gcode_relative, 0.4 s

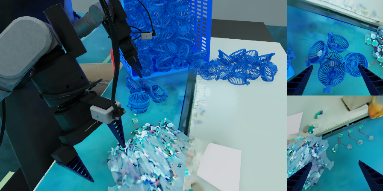R 367 -297 199, 52 -13 -85, -35 -94 -7, 103. L 306 236 133, 52 -2 -86, 24 -96 17, 103. Camera 523 -622 599, -19 81 -55, 97 23 0

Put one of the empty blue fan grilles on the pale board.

T1 G91 G1 X0.0 Y0.0 Z0.0 A-0.1 B0.1 C0.0 S103.4
T2 G91 G1 X-16.9 Y1.9 Z-14.9 A-1.4 B0.8 C2.5 S103.4
